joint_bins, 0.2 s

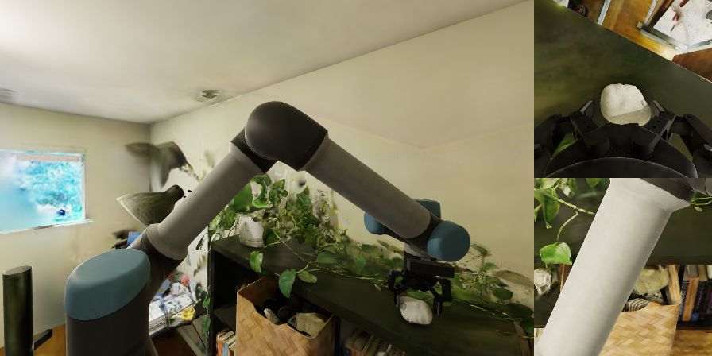R joints -220 -48 80 -122 -90 115, 634 -356 35, -1 0 -100, -42 91 0, 85. Camera -78 -440 413, 73 69 -5, 69 -72 3

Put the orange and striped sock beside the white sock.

125 117 132 136 128 124 255
